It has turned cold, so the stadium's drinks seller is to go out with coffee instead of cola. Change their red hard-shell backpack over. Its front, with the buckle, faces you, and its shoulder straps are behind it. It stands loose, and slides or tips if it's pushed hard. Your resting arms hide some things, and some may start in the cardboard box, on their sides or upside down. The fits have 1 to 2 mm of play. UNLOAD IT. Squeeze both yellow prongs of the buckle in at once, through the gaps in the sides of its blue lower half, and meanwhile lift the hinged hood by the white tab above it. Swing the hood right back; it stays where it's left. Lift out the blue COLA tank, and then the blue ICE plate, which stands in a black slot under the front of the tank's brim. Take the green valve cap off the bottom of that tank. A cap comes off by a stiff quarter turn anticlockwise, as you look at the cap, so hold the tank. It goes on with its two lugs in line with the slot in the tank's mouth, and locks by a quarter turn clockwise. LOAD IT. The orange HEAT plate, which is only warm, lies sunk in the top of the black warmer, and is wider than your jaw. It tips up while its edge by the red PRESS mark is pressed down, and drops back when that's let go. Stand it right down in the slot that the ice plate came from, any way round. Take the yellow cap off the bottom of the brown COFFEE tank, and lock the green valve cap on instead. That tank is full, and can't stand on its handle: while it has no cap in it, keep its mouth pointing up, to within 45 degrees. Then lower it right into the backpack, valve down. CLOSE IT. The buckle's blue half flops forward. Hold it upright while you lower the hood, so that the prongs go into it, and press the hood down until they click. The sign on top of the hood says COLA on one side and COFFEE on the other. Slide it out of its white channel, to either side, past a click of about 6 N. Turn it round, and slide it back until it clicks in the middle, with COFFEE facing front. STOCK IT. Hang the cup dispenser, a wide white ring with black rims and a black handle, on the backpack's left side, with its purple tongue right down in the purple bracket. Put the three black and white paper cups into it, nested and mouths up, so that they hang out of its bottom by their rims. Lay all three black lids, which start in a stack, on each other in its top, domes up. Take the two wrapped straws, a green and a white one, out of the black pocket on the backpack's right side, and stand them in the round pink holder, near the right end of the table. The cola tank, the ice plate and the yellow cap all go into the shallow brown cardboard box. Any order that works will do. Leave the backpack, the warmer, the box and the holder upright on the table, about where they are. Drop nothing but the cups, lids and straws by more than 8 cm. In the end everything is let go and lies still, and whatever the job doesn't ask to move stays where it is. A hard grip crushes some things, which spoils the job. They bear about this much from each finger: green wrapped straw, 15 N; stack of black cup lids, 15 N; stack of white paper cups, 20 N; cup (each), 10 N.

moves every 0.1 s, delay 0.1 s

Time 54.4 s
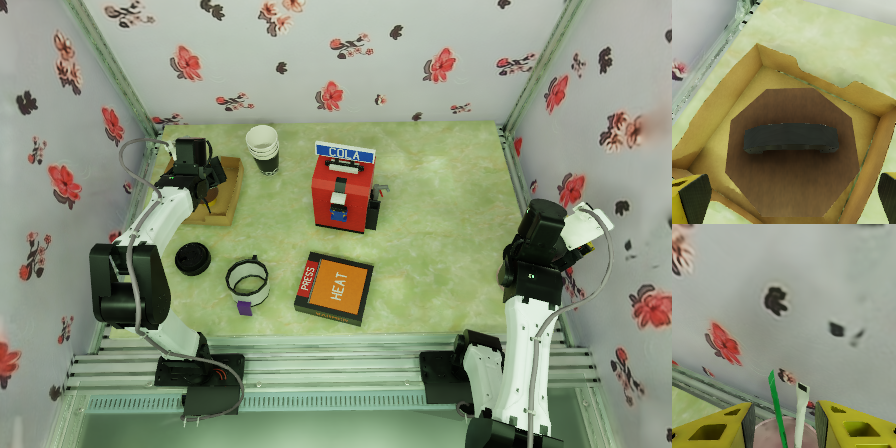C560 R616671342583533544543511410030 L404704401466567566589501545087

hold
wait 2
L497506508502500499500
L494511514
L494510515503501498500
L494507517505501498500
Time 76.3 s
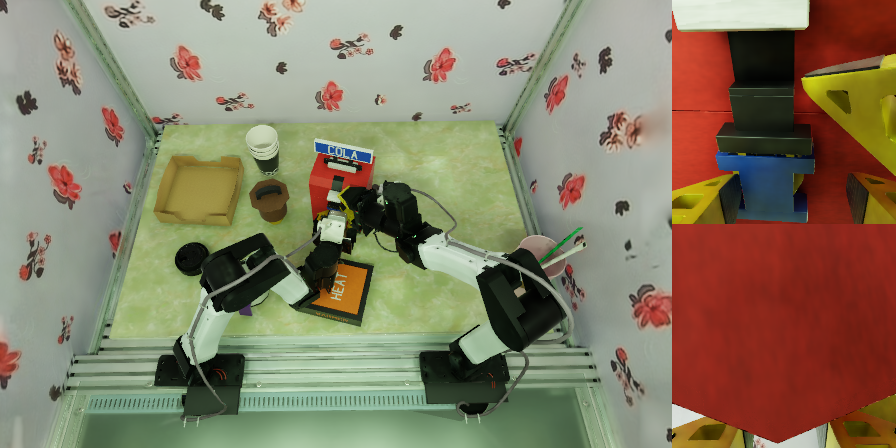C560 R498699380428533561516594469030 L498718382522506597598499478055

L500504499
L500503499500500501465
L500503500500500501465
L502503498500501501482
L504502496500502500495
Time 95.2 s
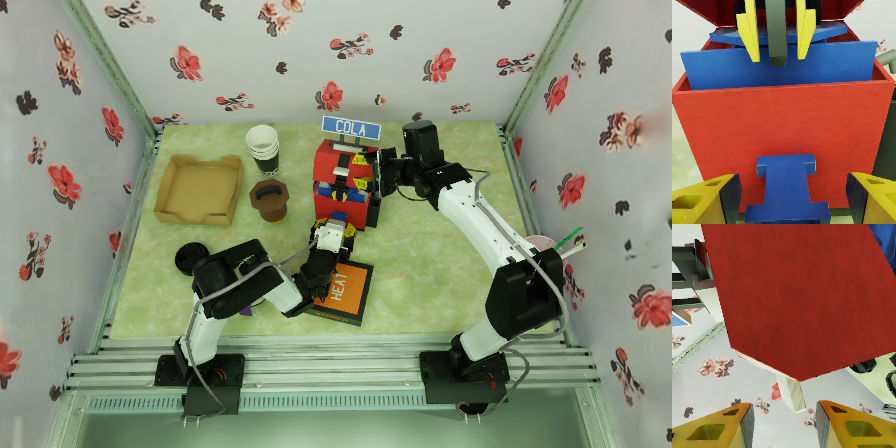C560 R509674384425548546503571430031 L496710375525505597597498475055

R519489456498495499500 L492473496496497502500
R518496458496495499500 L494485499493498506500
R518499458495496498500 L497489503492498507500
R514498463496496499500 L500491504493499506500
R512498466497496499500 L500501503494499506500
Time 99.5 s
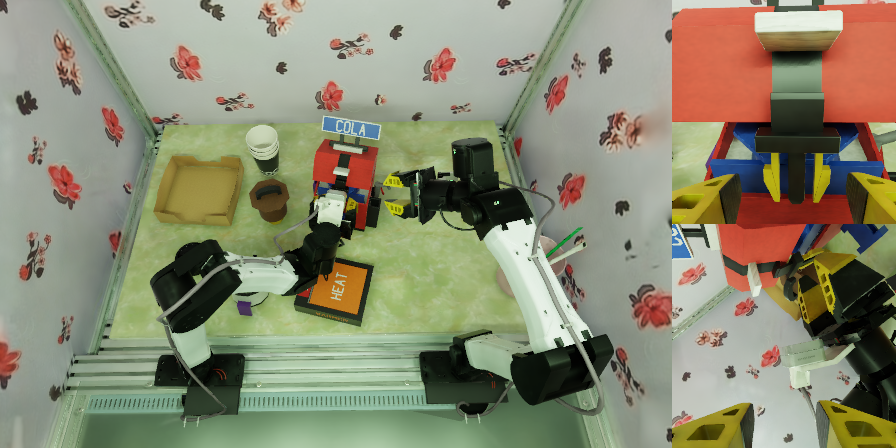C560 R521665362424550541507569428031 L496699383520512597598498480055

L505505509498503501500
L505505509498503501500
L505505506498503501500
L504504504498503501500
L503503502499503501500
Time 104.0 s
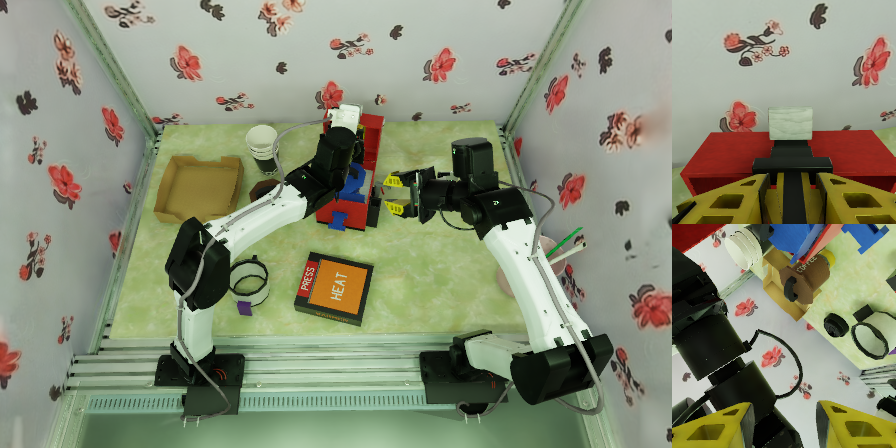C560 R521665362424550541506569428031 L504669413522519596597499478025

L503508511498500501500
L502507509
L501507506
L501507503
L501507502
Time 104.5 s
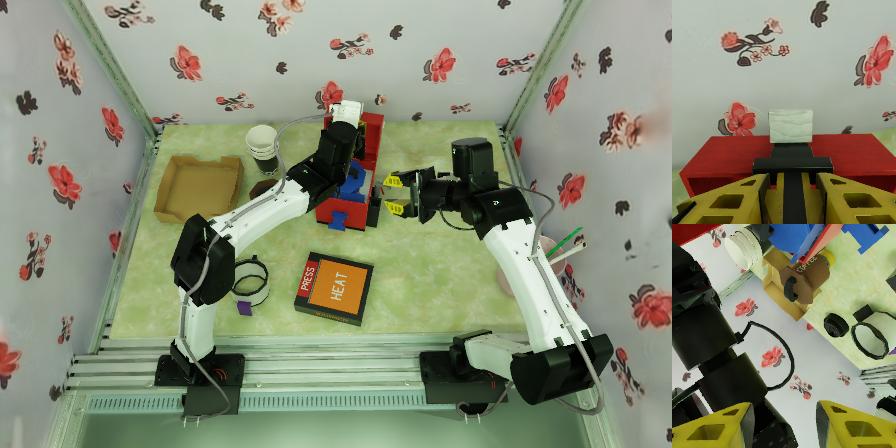C560 R521665362424550541506569428031 L504670415522520595597499477025

L500506502
L500506502
L500506502
L500505502
L500503502
hold
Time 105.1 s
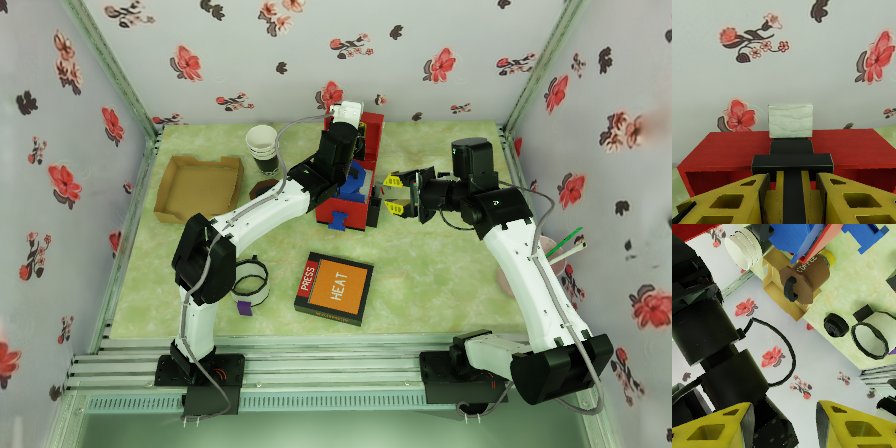C560 R521665362424550541506569428031 L504671416522521595597500477025

hold
hold
hold
L500498500
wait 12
L500499500501500500528
L500499500501500500528
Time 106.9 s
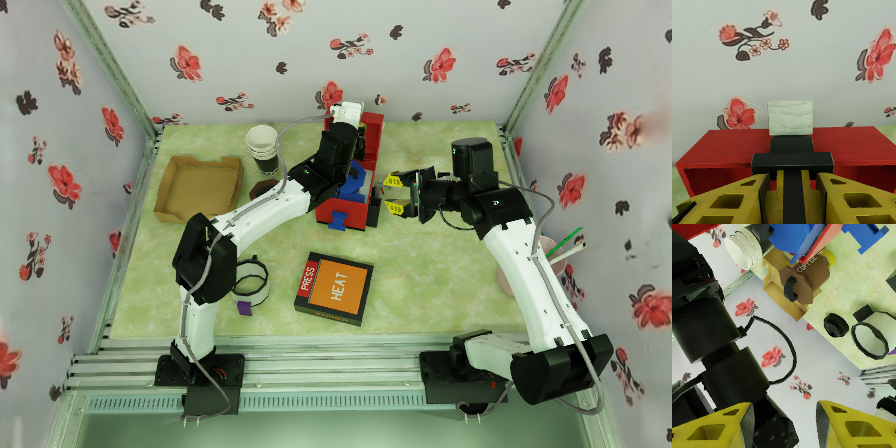C560 R521665362424550541506569428031 L504672416522521595597499477045

L500499500500500500514
hold
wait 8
L498498491
L496497483
L493501469498501501500
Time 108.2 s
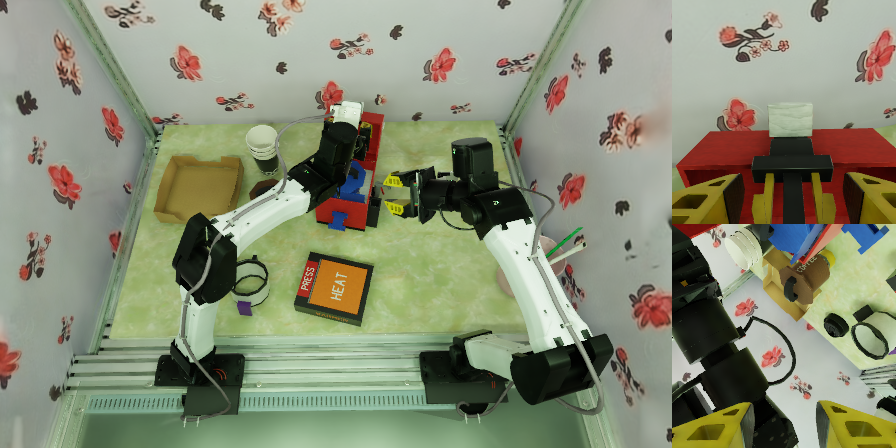C560 R521665362424550541506569428031 L504673415522523595597500478052

L488503457496501501500
L490494458
L493498462496500500534
L493514467492500502534
L490532470488499505517
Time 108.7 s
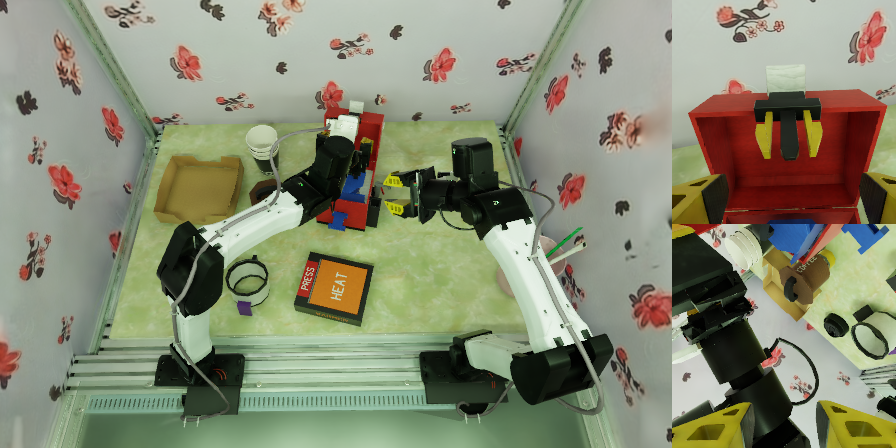C560 R521665362424550541506569428031 L503674406524526593597498475085

L490535474488499506500
L491531474488500506500
L492524475490500504500
L493520475491501504500
L494518476492501503500
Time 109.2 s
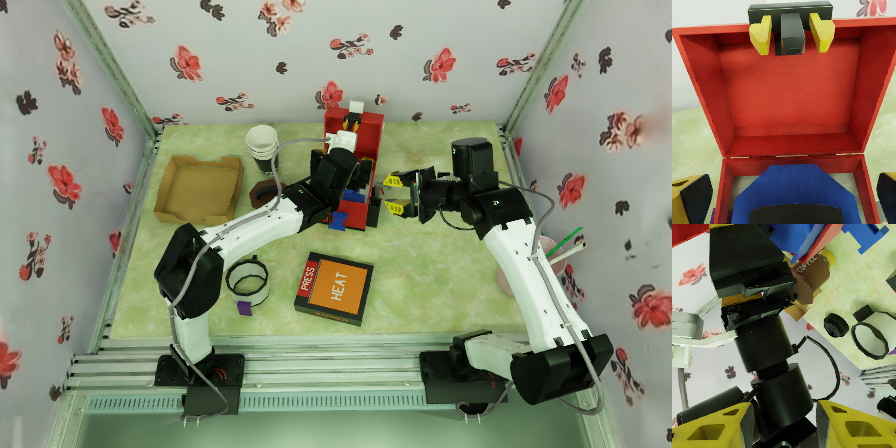C560 R521665362424550541506569428031 L501687401521540589597500477085

L495513477493502503500
L496510478494502502500
L496508479495502502500
L496507479495502502500
L496507479495502502500
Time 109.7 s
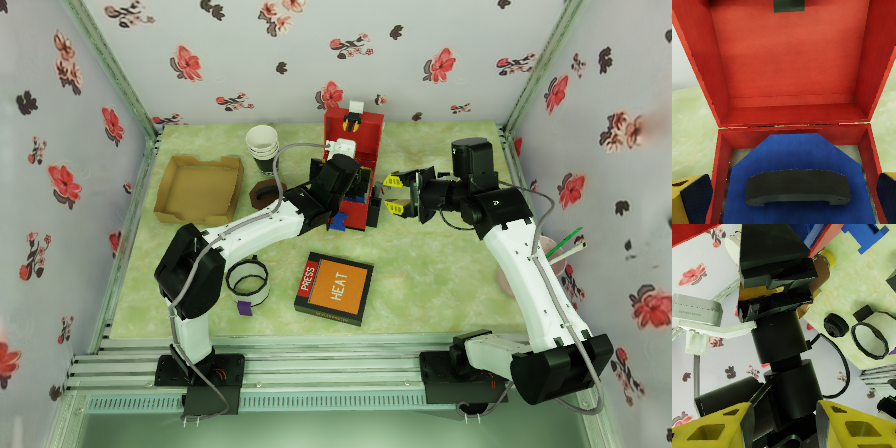C560 R521665362424550541506569428031 L500692399521545587597500477085

L496506479495502502500
L496505480496502502500
L496502481497502502500
L496500482498502502500
L496498483498502502500
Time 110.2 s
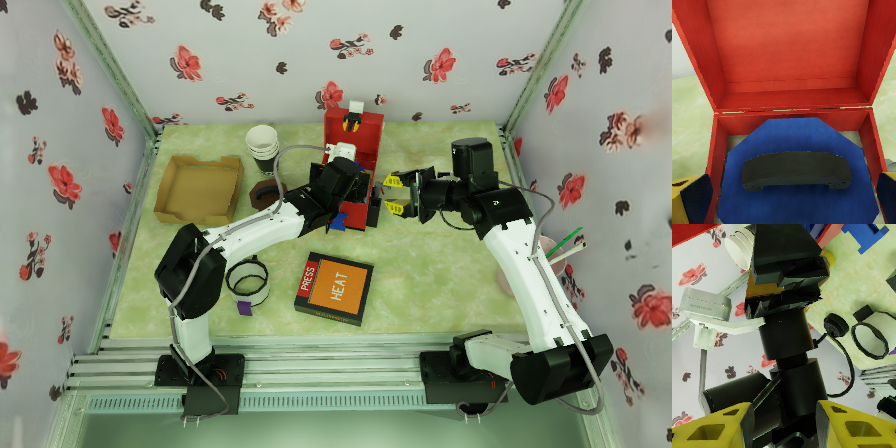C560 R521665362424550541506569428031 L500695398521548585597500476085

L497498483
L497497484
L498497487
L498498492
L498502497
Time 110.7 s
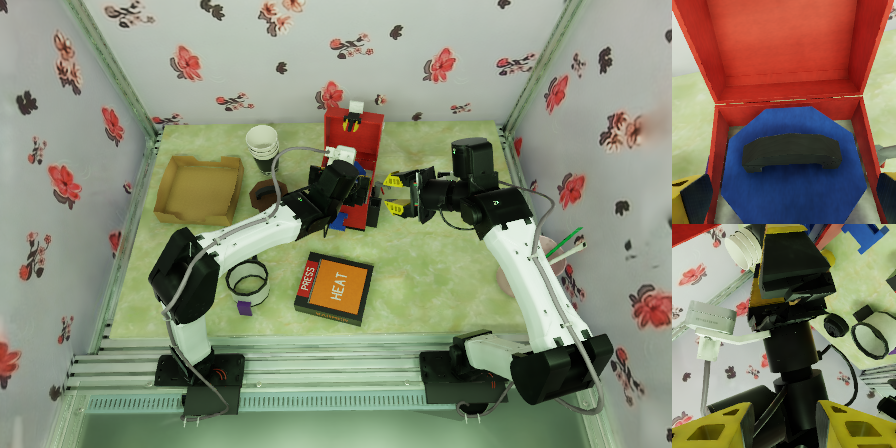C560 R521665362424550541506569428031 L499693394522549585597501474085

L498505499
L499504500
L500502501
hold
hold
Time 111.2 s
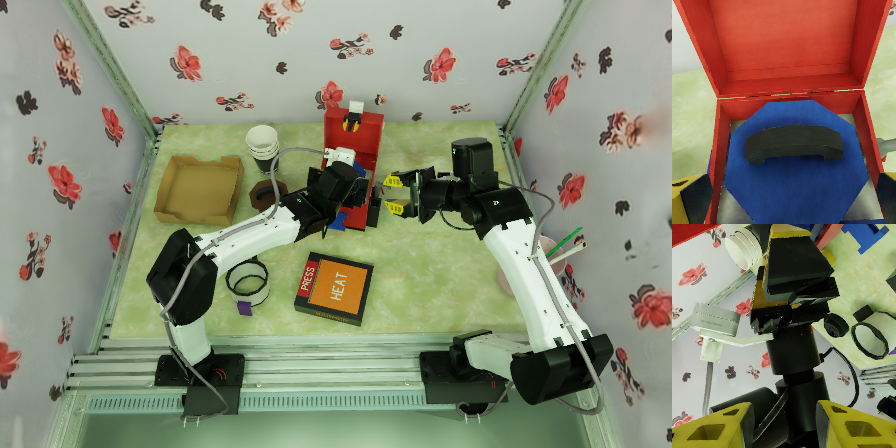C560 R521665362424550541506569428031 L499694394522550584597501475085

L503505508500498499500
L505508514500497498500
L506509515500497498500
L507511520
L508510522
L508507522502498498500
L506503520502498497500
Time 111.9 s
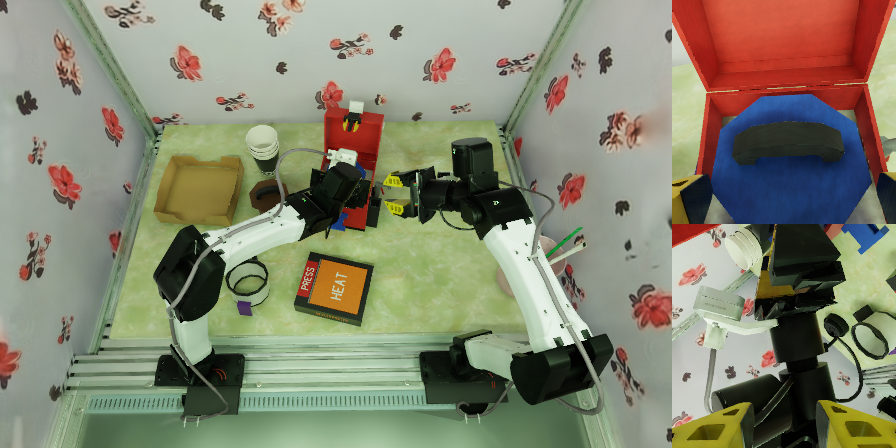C560 R521665362424550541506569428031 L501698395521552583597501475085

L505502521503499497500
L506500522503499496500
L506501523503499497500
L507502524503499497500
L507502522503499497500
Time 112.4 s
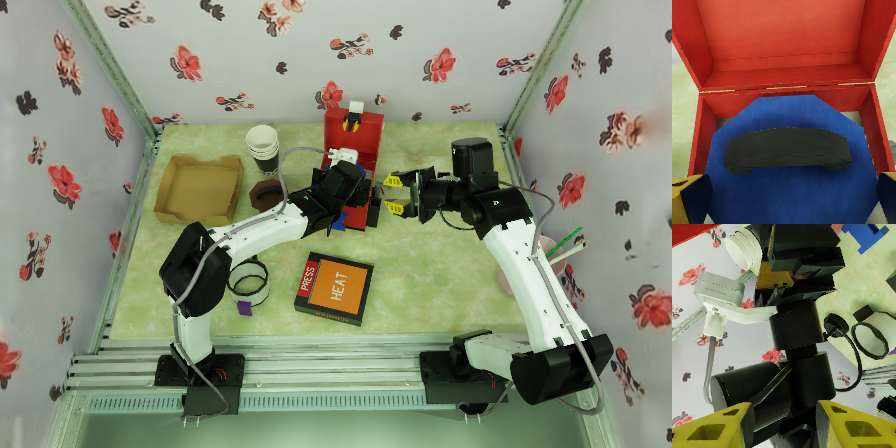C560 R521665362424550541506569428031 L501700398520552583597501476085

L506500520504499497500
L505499518504499497500
L505497517504499497500
L504498516503499498500
L503498516503499498500
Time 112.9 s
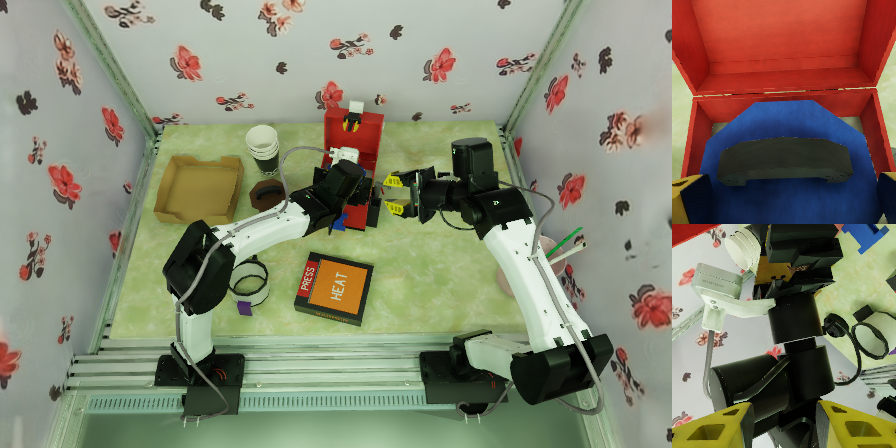C560 R521665362424550541506569428031 L502700399521552583597500476085

L504499516503499498500
L503499513503499498500
L502499508
L502498503
L502497501
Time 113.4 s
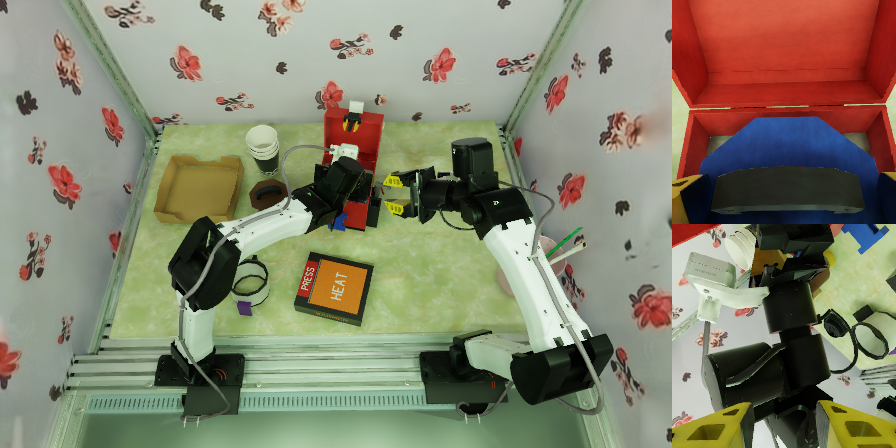C560 R521665362424550541506569428031 L502700402521549584597498477085

L501498501
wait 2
L499502499
L499502499
L499502499
L499502499
L499502499
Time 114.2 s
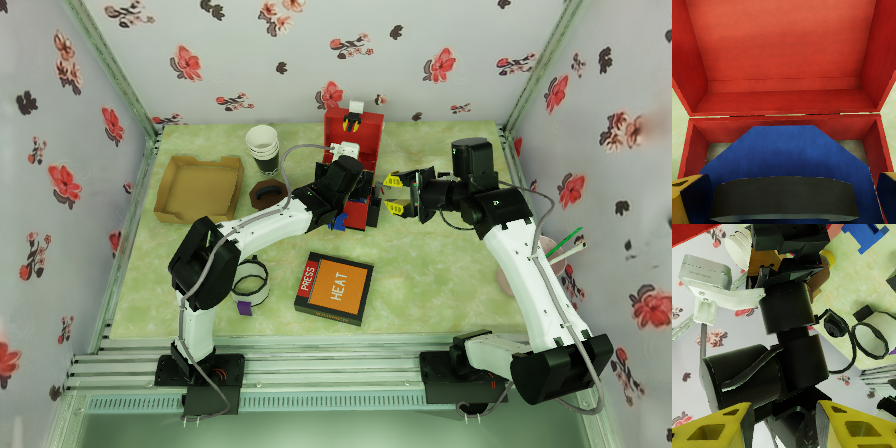C560 R521665362424550541506569428031 L503699403521548585597498477086

L499502499
L499502499
L499502499
L499502499
L499502499
L499502499
L499502499
L497502500
L495502500
L495502500499500501460
L496502500499500501460
L497502499499501501460
L497502498499501501460
L497502498499500501460
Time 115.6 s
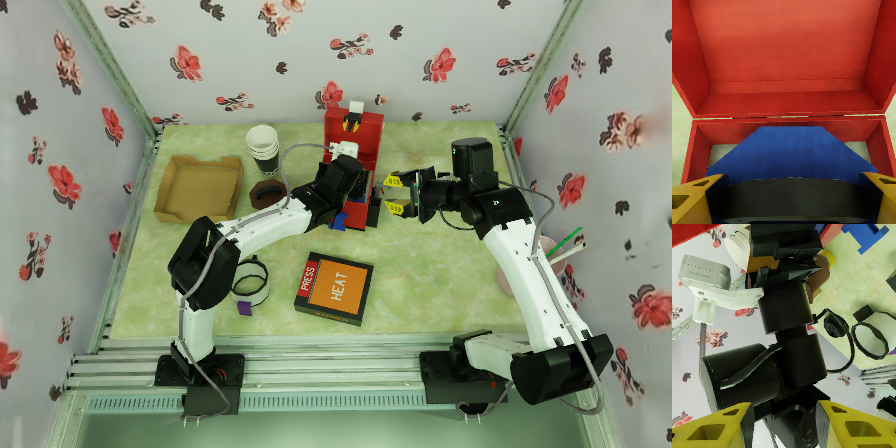C560 R521665362424550541506569428031 L502699403521548585597498477066

L497502498
L497502498
L497502498
L497502498
L497502498
L498502498
L498502498
L498502499
L498502499
L498502499
L498502499
L498502499
L498502499
L498502499
L498502499
L498502499
L499502499
L499502499
L499502499
L499502499
L499502499
L499502499
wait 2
L499495500
L499490500
L500480500
L499470500
L499460500
L500451501503499498490
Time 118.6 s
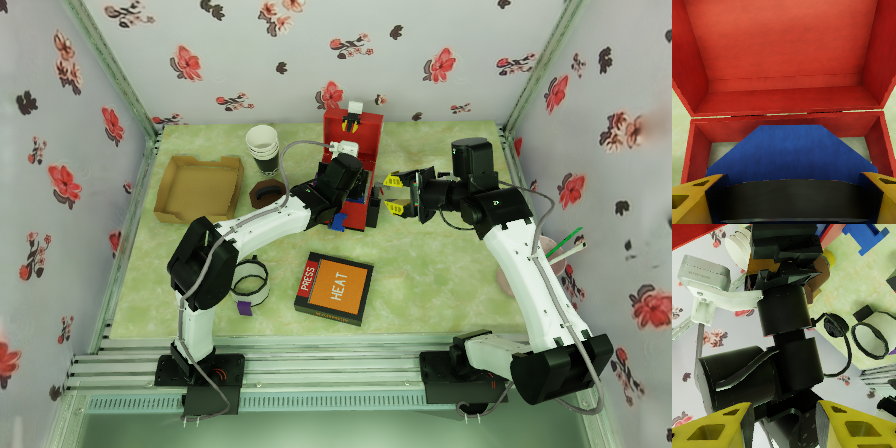C560 R521665362424550541506569428031 L501699402519554582597501477066

L501440500510500496490
L502429500516500494490
L503425498523500492490
L503426500524500492490
L504428504523499491490
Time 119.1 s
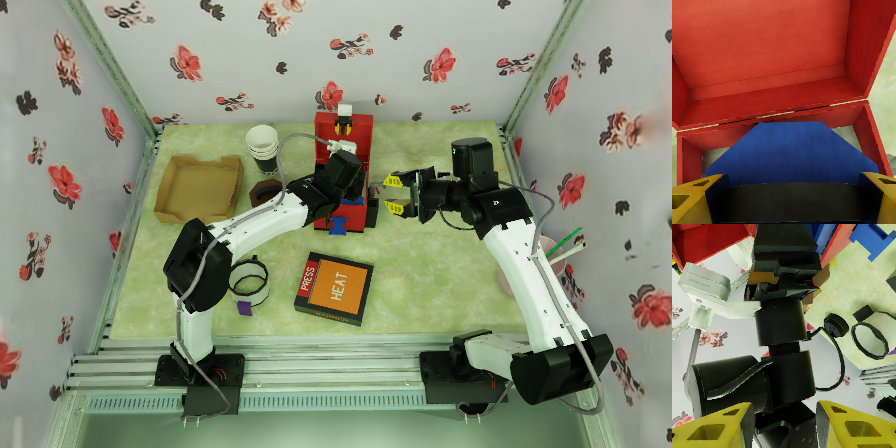C560 R521665362424550541506569428031 L498698398519557580597502476066

L508429508522499491490
L508425507527499490490
L508425507527499490490
L509425507527498490490
L510427510525498490490
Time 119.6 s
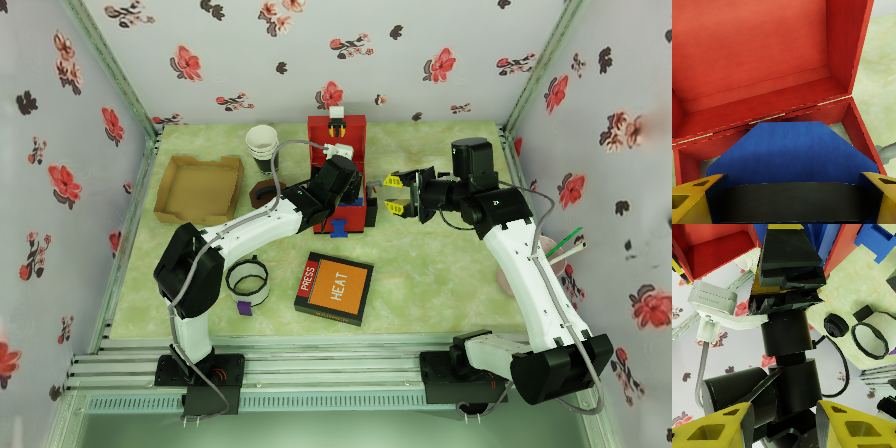C560 R521665362424550541506569428031 L498695397520552583596505474066

L508432506527497487490
L507435503531497485490
L505434500535497483490
L506432498537498484490
L505431496537498484490
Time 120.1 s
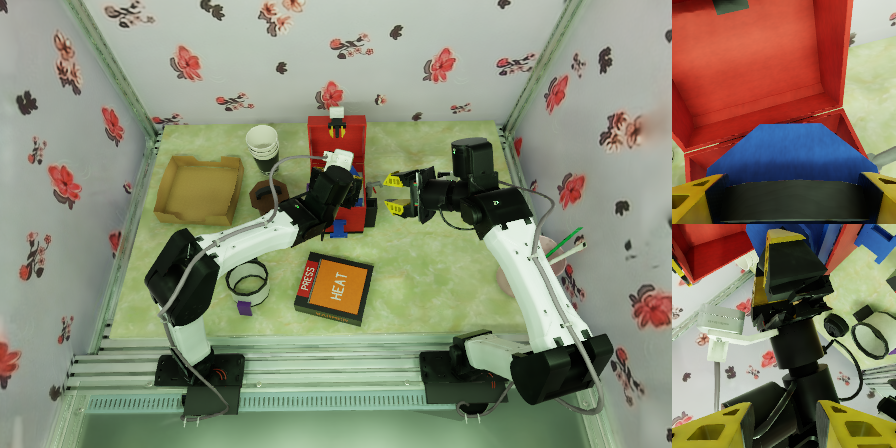C560 R521665362424550541506569428031 L498694394523539589596505473066

L504430495537497484490
L502422491538497483490
L502423493532497484490
L502424495527497484490
L502425498523497485490
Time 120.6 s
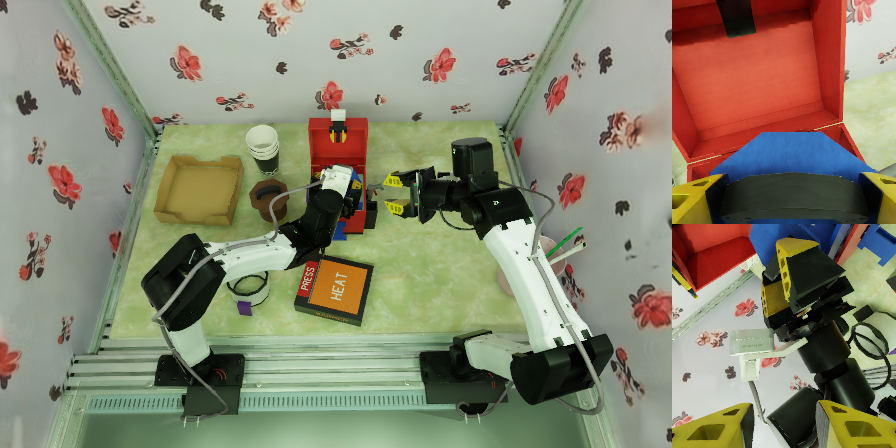C560 R521665362424550541506569428031 L498693392524521595596508473066

L502425499522497485490
L502426500522497485490
L502426500522497485490
L501427501521497484490
L499428502520497482490
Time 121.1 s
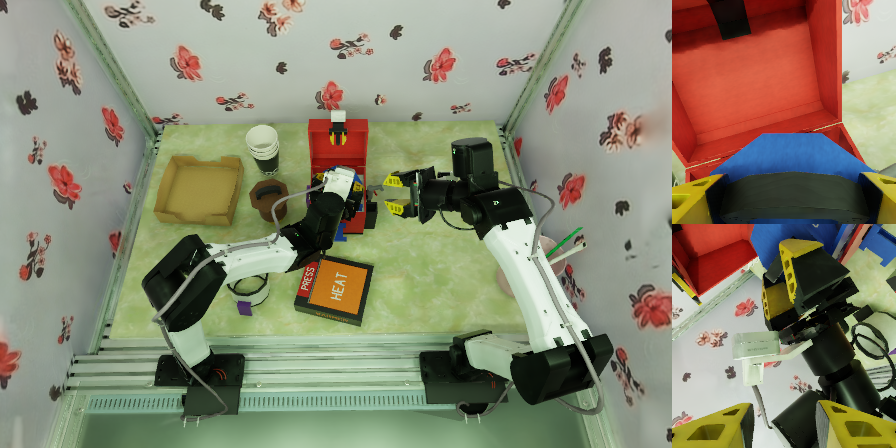C560 R521665362424550541506569428031 L499692390524520595595513473066

L497420497525498478490
L498421497525499477490
L501428496522500475490
R498502500502498499500 L505457485512506480490
R495503499504496498500 L511484478503511486490
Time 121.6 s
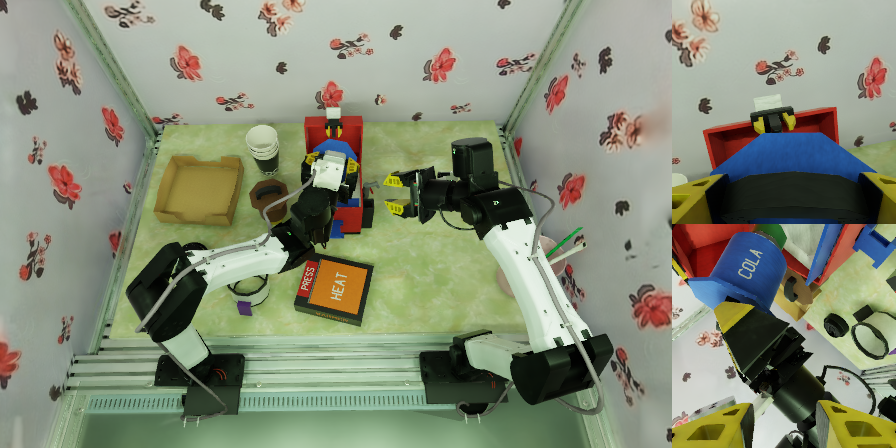C560 R521665362424550541506569428031 L493665388518492598598504483066

R493505499505494497500 L514492472500514489490
R488510498509490495540 L509500465492518488490
R483514497513486493540 L506512463484520487490
R479517497516483492521 L504536470475521489490
R479516498518482491500 L508556477470521492490
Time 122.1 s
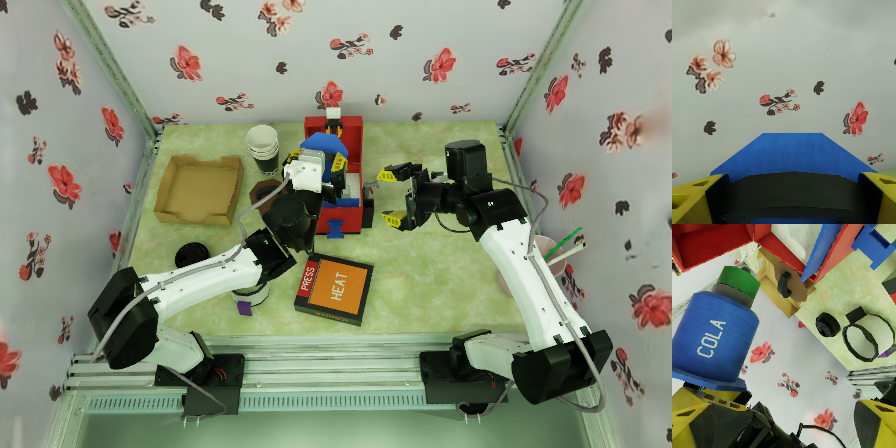C560 R516669360422551536519575436069 L485650375524490597596488475066

R479515499520481491500 L513578487464520495490
R485510500516486494500 L520580494469517498490
R491506501511491496500 L522572499475514499490
R490507500512490495500 L516570498473512497490
R484510499515486494500 L508569498470510494490
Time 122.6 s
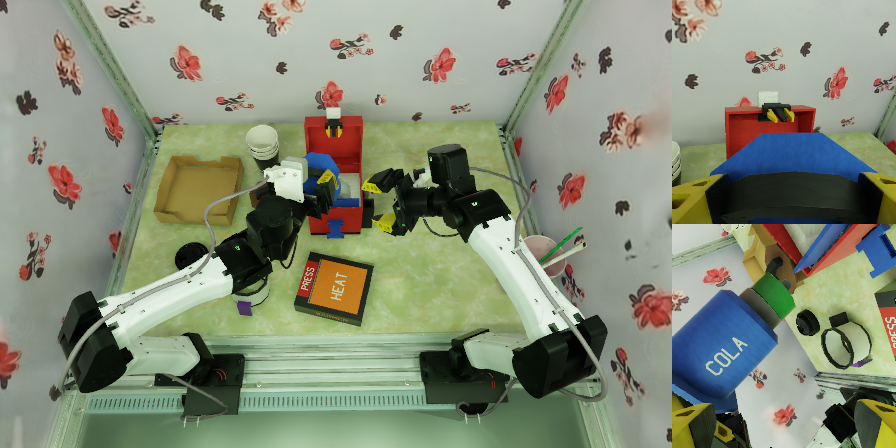C560 R511672359420551531532581451069 L484662372533512594593482469066

R479515497517483492500 L500571497465508492490
R479518498518482491500 L496570496463506490490
R479518498519482491500 L496570494461505488490
R480517499520482491500 L497566492461504486490
R480517498521481491500 L497559490461502484490
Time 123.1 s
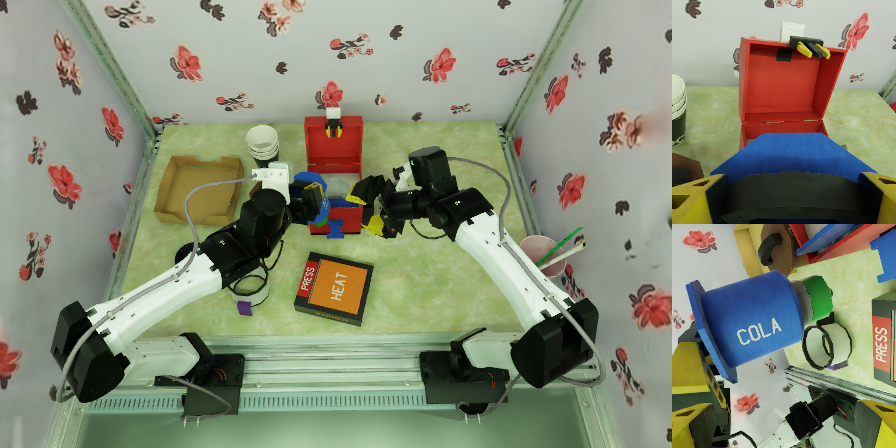C560 R503678357418554522548584474069 L475677372533538586592469478066

R480517498521481491500 L497550488462500482490
R480517498521481492500 L497541488463499479490
R486512500516486494500 L498531488465497477490
R492507502511492496500 L499527487465496476490
R497503503508496498500 L501524486465496475490
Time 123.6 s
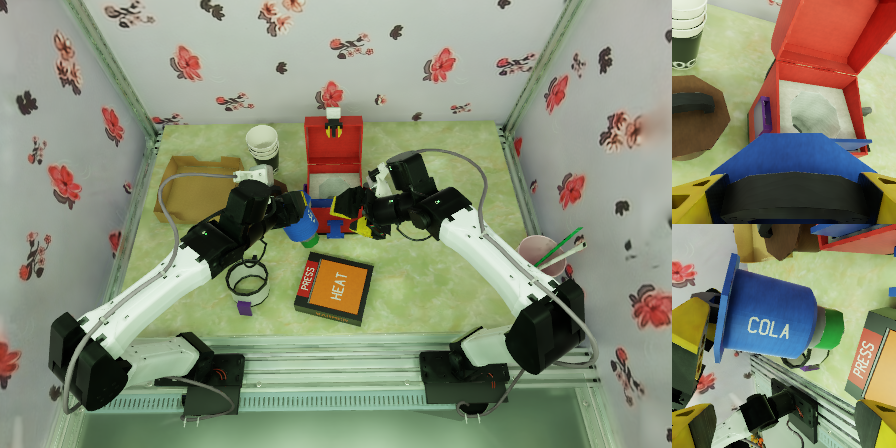C560 R498683356419556516557582496069 L466684369534557575588452497066

R497500502506497499500 L501523486465496475490
R497500501505497499500 L502523485465495474490
R497501501504498499500 L502522484464495474490
R498501501503498499500 L504521483464495474490
R499501502 L504520484464494474490
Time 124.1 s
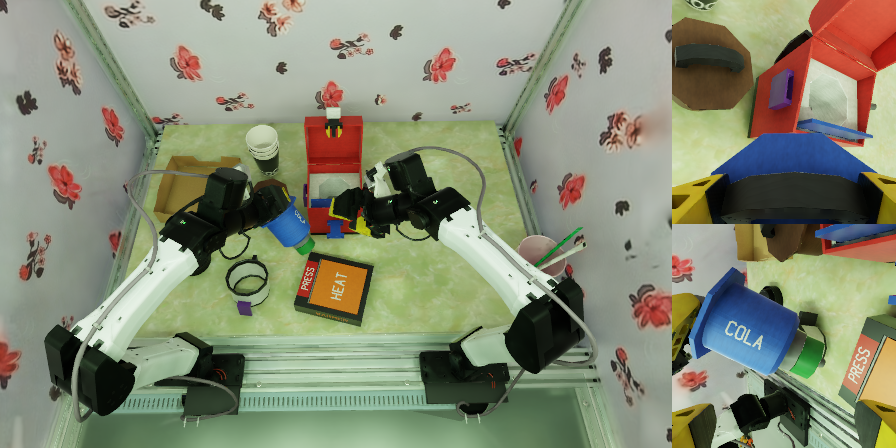C560 R498683356419556517557582501069 L458686367540567563576438519066

R499500501 L506522484463494474490
R500499501 L506526484461494474490
R500498501 L507530485460495475490
R500498500 L508535485458495475490
R500498500 L510537485457495475490
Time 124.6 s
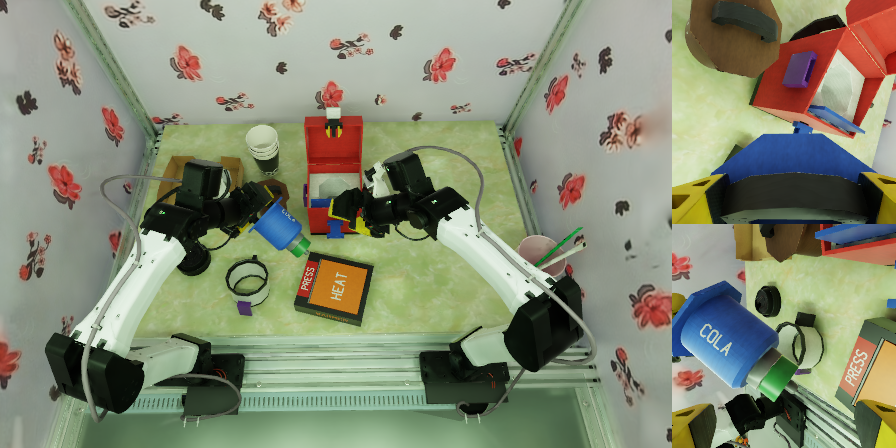C560 R498684356419557517558582501069 L453688364546573551563433539066

R500498500 L511537485457494475490
R500498500 L513534486458493474490
R500498500 L515532487458493473490
R500498500 L517529488458492472490
R500498500 L519528489458491471490
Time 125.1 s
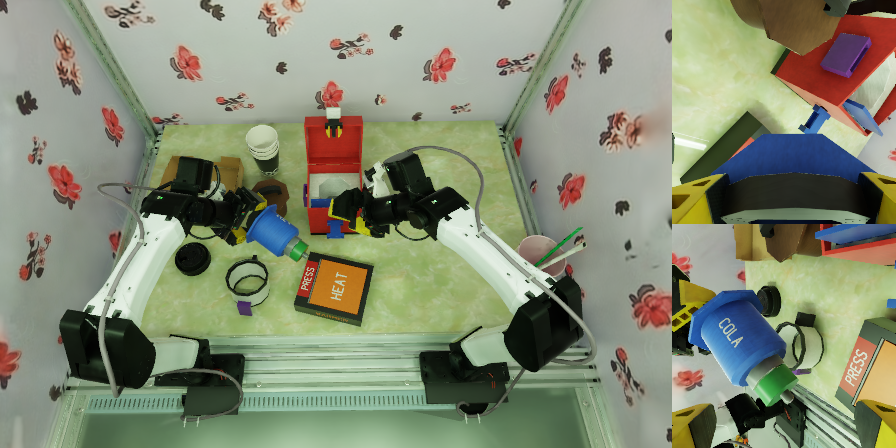C560 R498684356419557517558582501070 L451697362556577531548440564066

R500498500 L521525490458491470490
R500498500 L523523491458490469490
R500498500 L525521492457490469490
L526519493456489468490
L528517494457489469490
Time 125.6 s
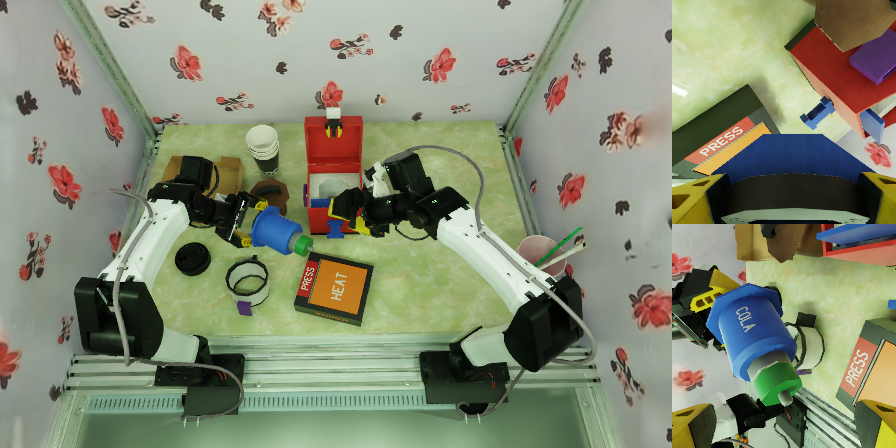C560 R498683356419557517558582502070 L455703363568572516532451581066

L527514496459489470490
L525510497463490472490
L524508498466491474490
L523508498468492475490
L522508498468493476490
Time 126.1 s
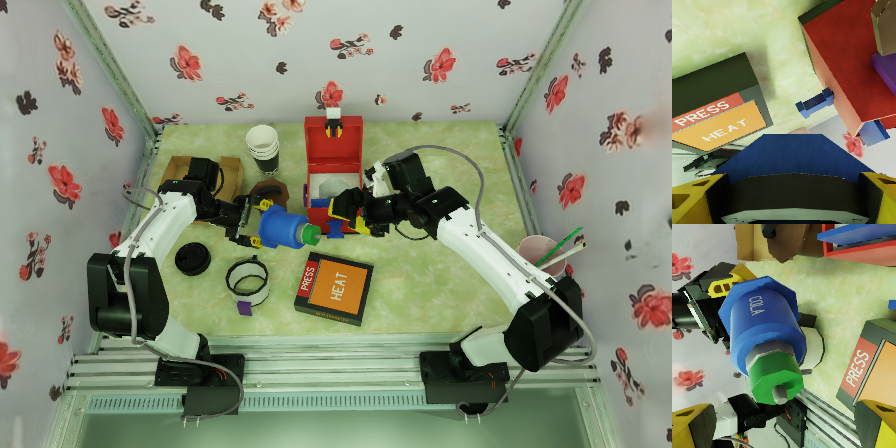C560 R498683356419557517558582502070 L459705364577564510520462591066

L522510497468494476490
L522510496468495477490
L519508494471496480490
L516507493474496482490
L514506493475497483490
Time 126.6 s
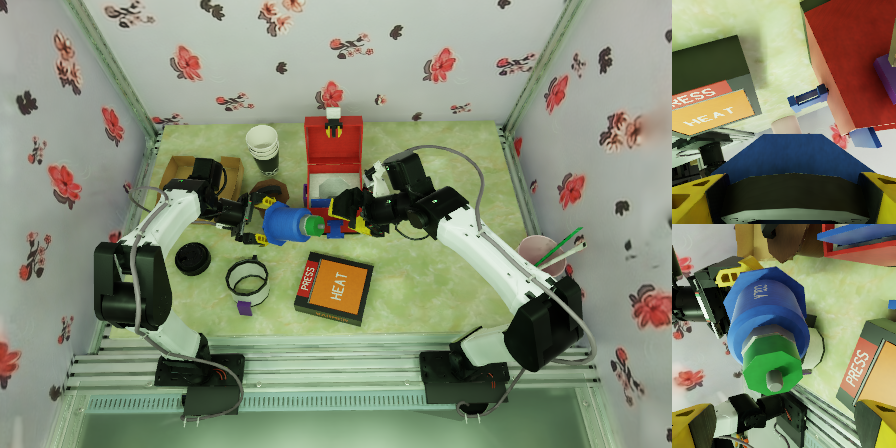C560 R498683356419557517558582502070 L461706365580559508514468594066

L514506492476497483490
L514507491476497484490
L513507492476497484490
L512507492478498485490
L511504492481499487490
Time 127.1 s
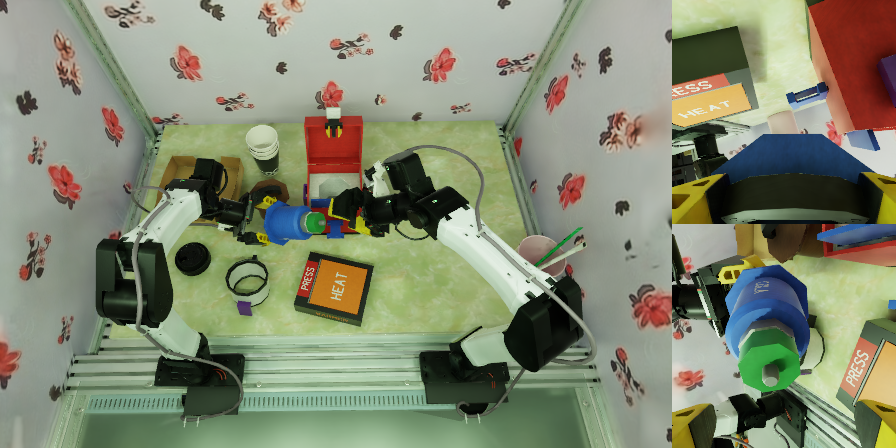C560 R498683356419557517558582502070 L462708365583556504511477597066

L509499492486499488490
L508495493491500490490
L506493493494500492490
L504496494496501494490
L503498495497501496490
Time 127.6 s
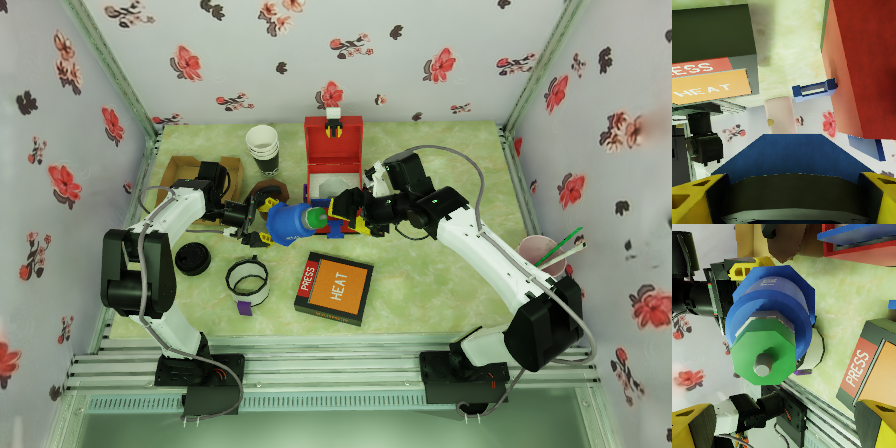C560 R498683356419557517558582502070 L464707364587549501508484598066

L501500496
L500501497
L499501498
L499501498
hold
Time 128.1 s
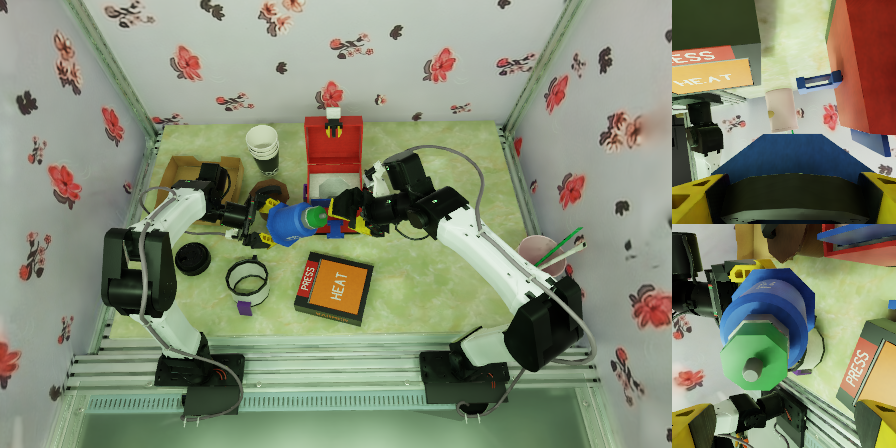C560 R498683356419557517558582502070 L464707363588547499508486599066

hold
hold
hold
hold
hold
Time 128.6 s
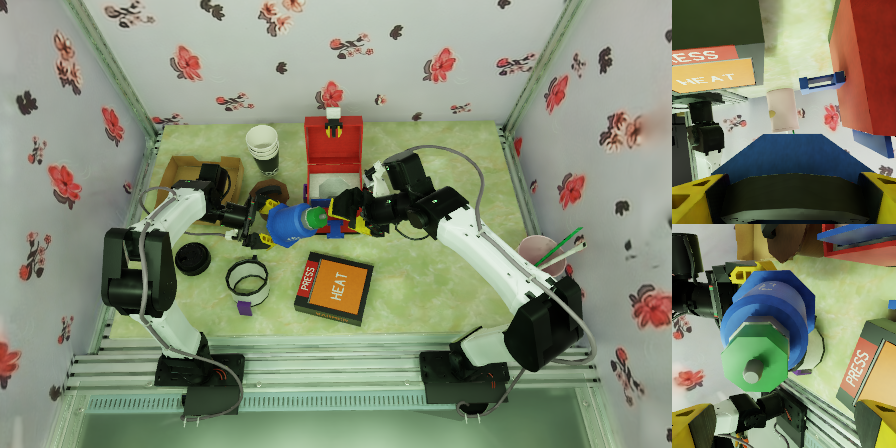C560 R498683356419557517558582502070 L464707363588547499509487599066

hold
hold
R497499500
R493499501500501498500
R488498502500501497500
R484500503499501495500
